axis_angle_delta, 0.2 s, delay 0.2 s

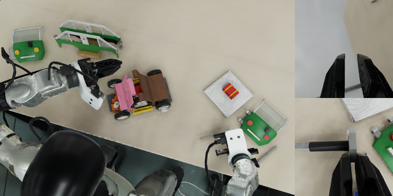R 285 -313 40, 66 25 -71, 53 -83 20, 7. L 298 49 271, 67 -67 -32, -22 23 -95, 16. Camera 55 -128 928, 28 11 -95, 36 -93 0

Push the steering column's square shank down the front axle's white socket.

right position: 0.1 0.0 0.2; rotation: 0.19 -0.98 0.06 0.6; gripper: 0.0
left position: 0.0 0.0 0.0; rotation: 0.77 -0.38 -0.51 0.1; gripper: 1.6
